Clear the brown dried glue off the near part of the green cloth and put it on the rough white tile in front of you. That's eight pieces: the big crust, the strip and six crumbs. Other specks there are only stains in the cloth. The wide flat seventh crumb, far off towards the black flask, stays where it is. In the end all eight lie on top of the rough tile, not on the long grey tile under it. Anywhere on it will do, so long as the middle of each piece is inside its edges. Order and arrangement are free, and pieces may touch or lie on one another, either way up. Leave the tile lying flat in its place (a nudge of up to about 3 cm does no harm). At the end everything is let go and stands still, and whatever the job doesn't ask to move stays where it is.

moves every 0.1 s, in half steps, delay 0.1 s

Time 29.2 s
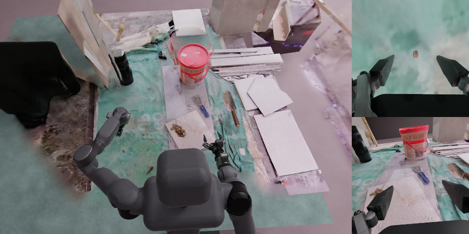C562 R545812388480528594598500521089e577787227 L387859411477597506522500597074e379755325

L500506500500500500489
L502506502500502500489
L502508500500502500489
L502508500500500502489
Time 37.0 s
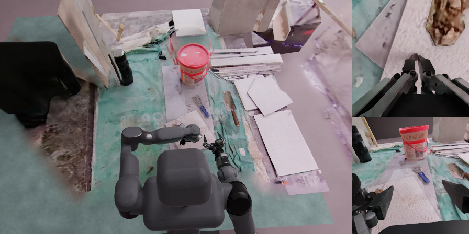C562 R545812388480528594598500521089e577787227 L501856389482597517567500575009e429759354

L500496500500500500523
L490480503500502500518
L482464501500504500506
L462462509500504498500
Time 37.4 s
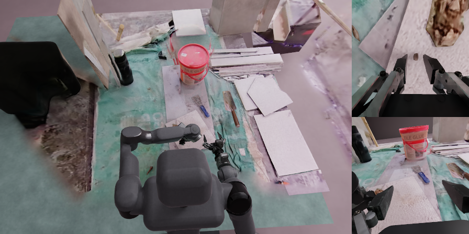C562 R545812388480528594598500521089e577787227 L499854389481597517568500574030e428758354

L451466509500506498500
L439478512500506500500
L441486512500506498500
L437494512500506498500
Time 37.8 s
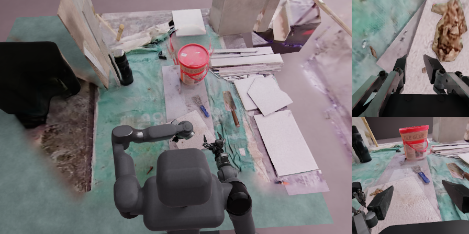C562 R545812388480528594598500521089e577787227 L489849391482597517570500571030e417753353

L437496512500506500500
L439498510500506500500e449476483
L437498510500508498500e447476482
L433498513500508500500
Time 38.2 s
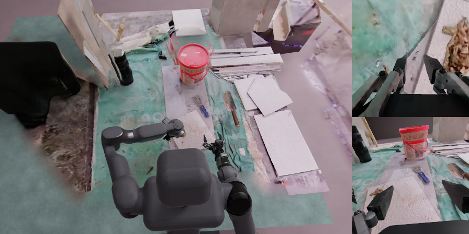C562 R545812388480528594598500521089e577787227 L476848394484597518574500567030e406750350

L435500510500506500500
L437500510500506500500
L433500511500506500500
L435500512500506500500
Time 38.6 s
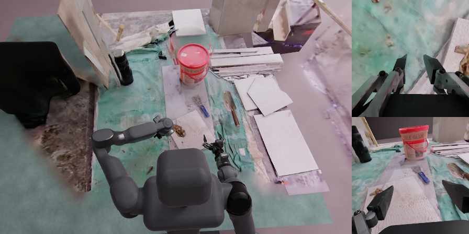C562 R545812388480528594598500521089e577787227 L462848397485597519577500564030e396746344

L435500510500506500500
L435500510500506500500
L435500510500506500500
L435506512500506500500
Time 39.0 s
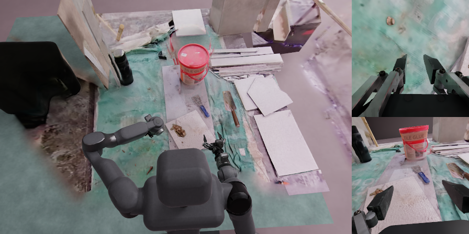C562 R545812388480528594598500521089e577787227 L449848399485597520580500560030e388744339

L439512512500506500500e470506468
L458510507e480512477
L470514502
L472514506500502498500
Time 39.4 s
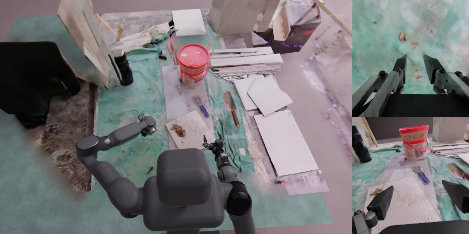C562 R545812388480528594598500521089e577787227 L439850401486597521583500556030e382744334

L464516506
L472514504498502500500
L482510499
L484510499
